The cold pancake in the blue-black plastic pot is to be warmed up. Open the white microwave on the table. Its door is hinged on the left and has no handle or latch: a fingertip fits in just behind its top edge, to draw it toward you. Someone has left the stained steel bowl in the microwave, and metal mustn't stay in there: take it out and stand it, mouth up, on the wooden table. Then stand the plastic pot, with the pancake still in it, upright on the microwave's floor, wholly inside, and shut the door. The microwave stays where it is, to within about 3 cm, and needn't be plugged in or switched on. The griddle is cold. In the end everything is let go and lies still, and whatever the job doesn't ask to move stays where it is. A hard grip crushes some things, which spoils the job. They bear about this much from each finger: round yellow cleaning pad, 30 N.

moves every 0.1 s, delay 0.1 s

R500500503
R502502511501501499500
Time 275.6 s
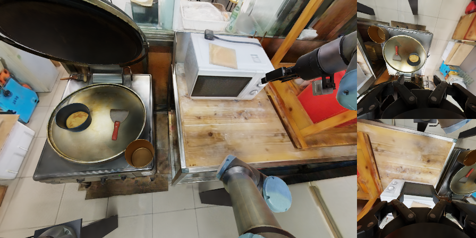C561 R601591350489589543403499477088 L375589302492588546402502479088

R503504523502501498500
R502506535503502498500
R498509546504503498500
R493512554506504498500
R487515559507504498500
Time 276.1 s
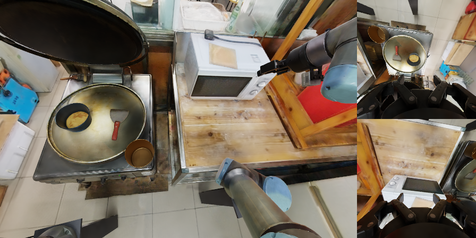C561 R601594366494587549402503481088 L375589302492588546402502479088

R479518561509504500500
R471519560509504501500
R464521557510504502500
R459521551510504502500
R456521544510503504500
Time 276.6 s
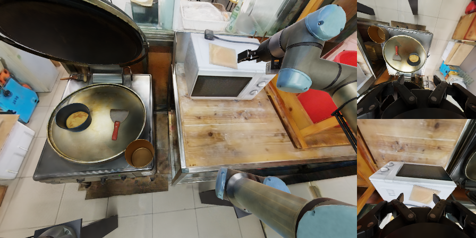C561 R586603395496577563401504488088 L375589302492588546402502479088

R457519535509503504500
R461516527507502504500
R469513518505502503500
R480508510503501503500
R492503504
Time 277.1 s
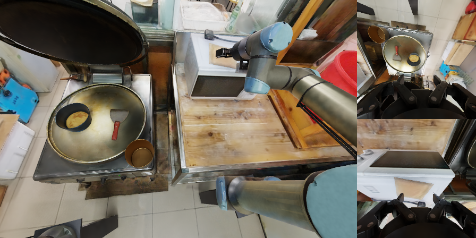C561 R572609405494571570400500491088 L375589302492588546402502479088

R498502501
hold
hold
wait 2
R500503500500500500460
R500506500500500500460
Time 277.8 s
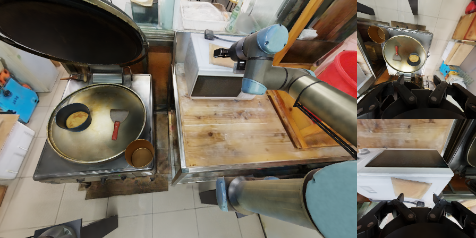C561 R571609405494571570400500492086 L375589302492588546402502479088

R500509500500500500460
R500509500500500500460
R500509500500500500460
R501509500500500500460
R501509500500500500470
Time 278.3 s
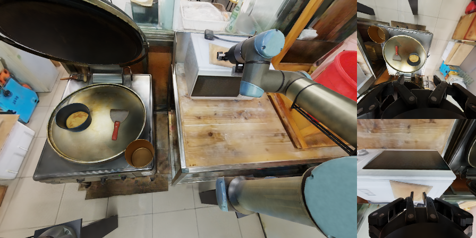C561 R571614405494571570400500492010 L375589302492588546402502479088

R501509500500500500485
R500509500500500500495
R500509500
R501509498
R501509497
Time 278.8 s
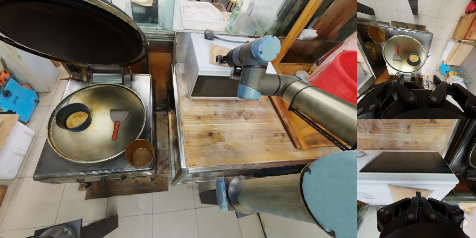C561 R571617405494571570400500492000 L375589302492588546402502479088

R501507496
R501505497
R501504497
R501502497
R500502497
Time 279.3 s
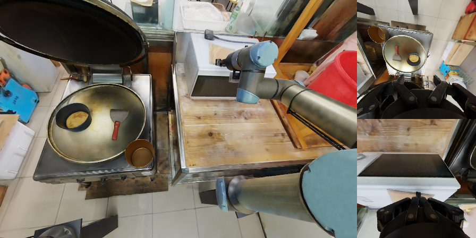C561 R572620404494571570400499492000 L375589302492588546402502479088

R500502497
R501502497
R501502497
R501502497
R500503496
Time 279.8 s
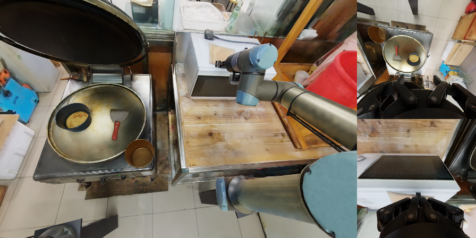C561 R572622402494571570400499492000 L375589302492588546402502479088

R501504495
R501505493
R501507491
R501510489
R503507487500499499500
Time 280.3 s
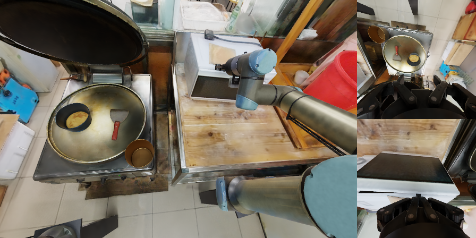C561 R572625398494571570400500492000 L375589302492588546402502479088

R504504485
R504501484500498500500
R504501485
R502501485499498500500
R500500484
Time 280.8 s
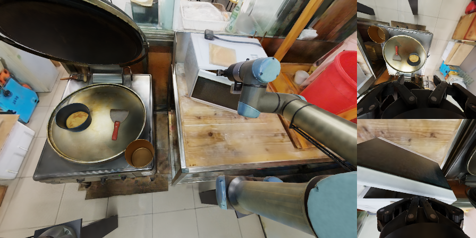C561 R573626392492571570401500490000 L375589302492588546402502479088

R498500483
R499500484499499500500
R497500484499498500500
R496500484
R495500484500498500500
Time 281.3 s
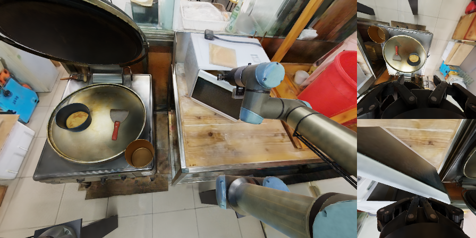C561 R572626385491572569401500487000 L375589302492588546402502479088

R495500484
R494500484499498500500
R493500485
R493500485499498500500
R492500485
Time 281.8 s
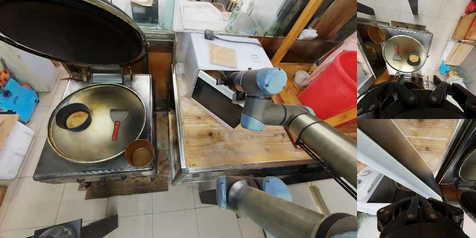C561 R569626378489572568401500485000 L375589302492588546402502479088

R491500485499498499500
R490500486
R490500487499498500500
R490500487
R489499488
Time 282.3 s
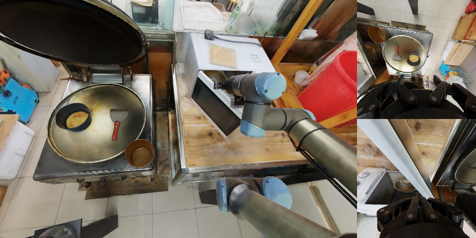C561 R565626372488573567402500482000 L375589302492588546402502479088

R488500488500499500500
R488500489500498499500
R488500488
R487499490499498500500
R486500490
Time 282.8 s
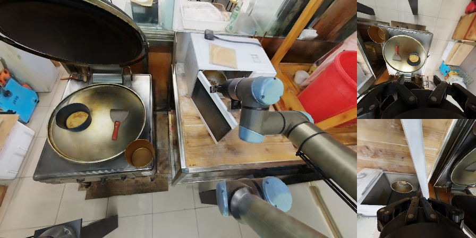C561 R560626367487573567402500480000 L375589302492588546402502479088

R486500491
R486499492500499500500
R486499493
R485499494500498500500
R484498494
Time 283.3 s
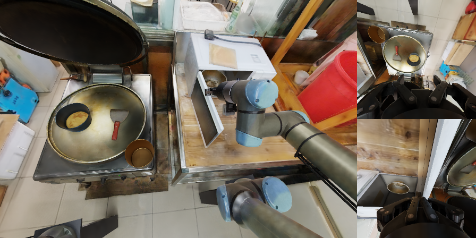C561 R553626363485574565402500478000 L375589302492588546402502479088

R484498495
R490498497
R496499500
R514489496500495500515
R527480490500491500515
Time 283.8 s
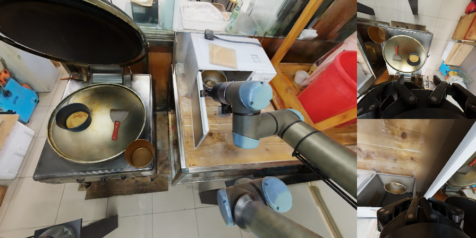C561 R550626362484574565403500476001 L375589302492588546402502479088

R538473486500487500530
R536475486500487500518
R537474486500487500530
R537473486501488500517
R524482491501492500514
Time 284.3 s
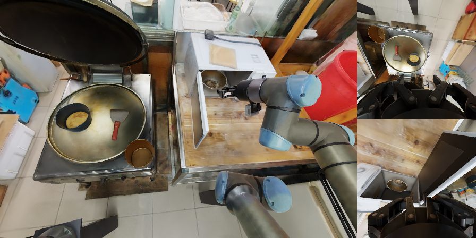C561 R567614355471575560410499457044 L375589302492588546402502479088

R510491497501497499500
hold
hold
hold
hold
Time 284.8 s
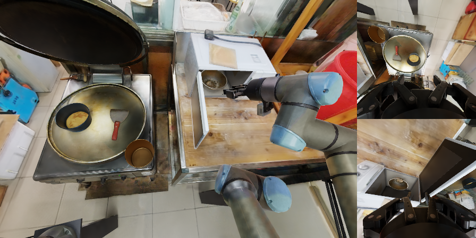C561 R569612354470574560411500455046 L375589302492588546402502479088

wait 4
R501501503
R503504511501498498500
R506509523502495494500
R508516535504493491500
R509523544504491489500
R509530550505490487500
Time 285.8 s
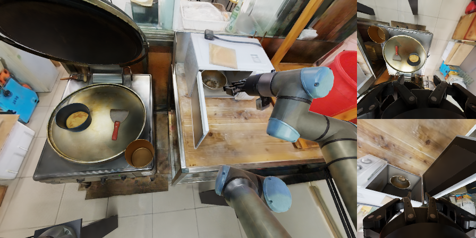C561 R572617365473575561415511449046 L375589302492588546402502479088

R507538553505488485500
R505544554506488484500
R502549552506488484500
R499553548506488484500
R496555542506488485500
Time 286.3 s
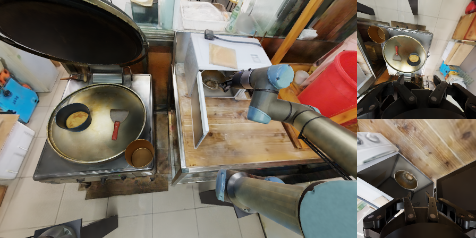C561 R575637389480575563432535436046 L375589302492588546402502479088

R494555535506489486500
R493551527505491488500
R493544520504493489500
R494534513503494492500
R496521507502496495500
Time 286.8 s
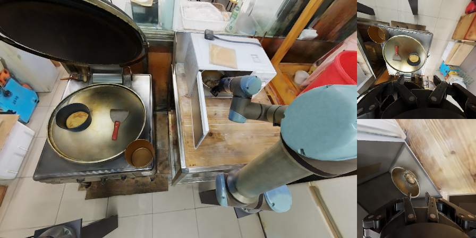C561 R572658402485574566449552431046 L375589302492588546402502479088

R498509502
R499503500
hold
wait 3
R498504503
R497508506
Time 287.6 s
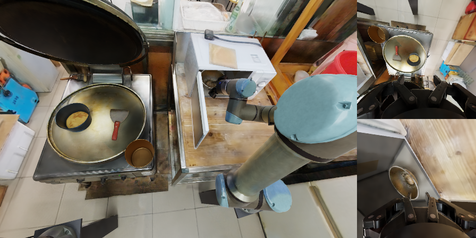C561 R572661402485573566451553431046 L375589302492588546402502479088

R497511509
R498511510
R498511510
R497511510
R497511509
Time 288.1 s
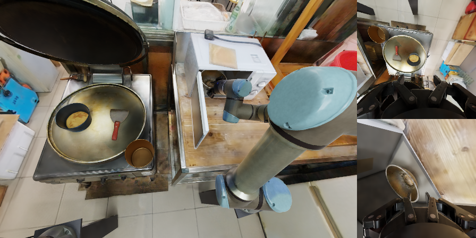C561 R571666407485573566451553430046 L375589302492588546402502479088

R497511510
R498510510
R497511510
R497511509
R497511510
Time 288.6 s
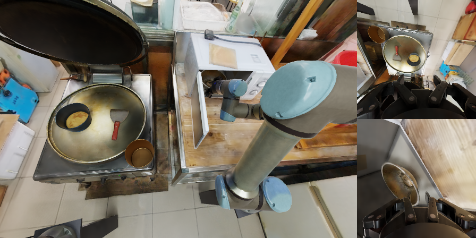C561 R569672411485573566451553430046 L375589302492588546402502479088

R498508508500500500460
R499505506500500500460
R499502502500500500460
R500501501500500500471
R500500500500500500486
